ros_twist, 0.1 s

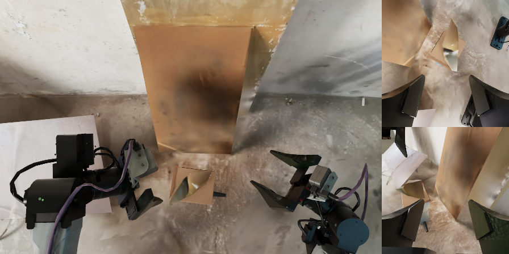R 286 -140 252, 55 82 16, 83 -56 -1, 87. L 245 127 281, 24 -77 -60, -91 -40 14, 87. Camera 152 4 921, 34 5 -94, 2 -100 -5

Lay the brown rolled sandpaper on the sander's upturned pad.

right_twist: {linear: {x: 0.000, y: 0.000, z: 0.000}, angular: {x: 0.00, y: 0.00, z: 0.00}}
right_gripper: {position: 0.087}
left_twist: {linear: {x: -0.003, y: 0.001, z: -0.004}, angular: {x: -0.02, y: 0.02, z: 0.02}}
left_gripper: {position: 0.087}
